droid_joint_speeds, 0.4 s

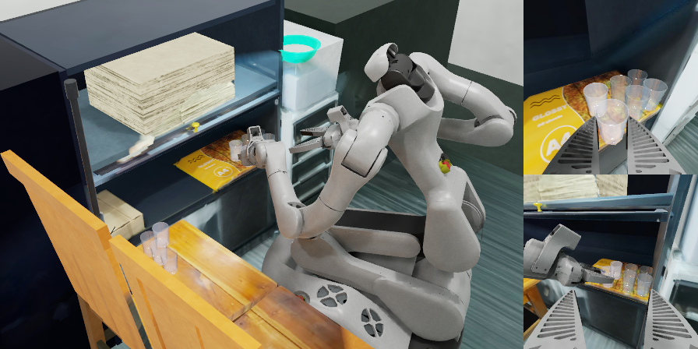R joints -128 3 8 -163 5 -17 7, 336 -252 167, 92 2 -38, 2 -100 -1, 119. L joints 29 12 47 -109 -25 56 -1, 516 -228 79, 48 -69 -55, -81 -58 2, 48. Camera -221 1463 1256, 31 -76 -56, -93 -38 0

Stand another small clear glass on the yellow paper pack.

[0.00, 0.00, 0.00, 0.00, 0.00, 0.00, 0.00, 0.01, -0.03, -0.06, 0.03, 0.09, 0.02, -0.02, 0.01, 0.64]
